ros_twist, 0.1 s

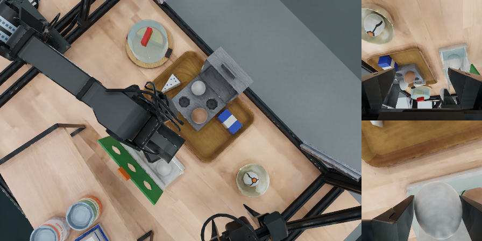R -66 -46 105, 1 -1 -100, 27 96 -1, 43. L -66 260 164, -16 -47 -87, 95 -31 0, 79. Camera -113 39 732, -4 -5 -100, -73 69 0

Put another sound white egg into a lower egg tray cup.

right_twist: {linear: {x: 0.132, y: -0.014, z: -0.050}, angular: {x: 0.01, y: 0.00, z: 0.56}}
right_gripper: {position: 0.036}
left_twist: {linear: {x: 0.000, y: 0.000, z: 0.000}, angular: {x: 0.00, y: 0.00, z: 0.00}}
left_gripper: {position: 0.080}
